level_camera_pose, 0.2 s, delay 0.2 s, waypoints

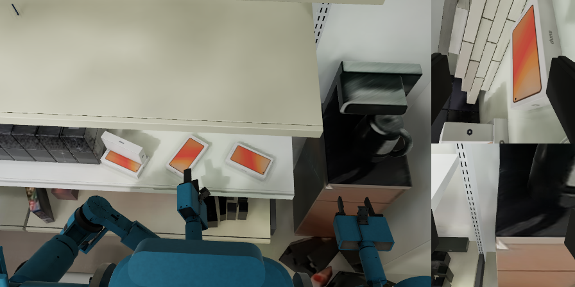R 411 1127 406, 4 36 93, 100 -1 -4, 72. L -80 1163 500, -8 25 97, 32 92 -21, 54. Camera 1257, 0 88 47, 100 0 0
R603782351504536593600499496072 L480791375492525597532592479054

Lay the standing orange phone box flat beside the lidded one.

done
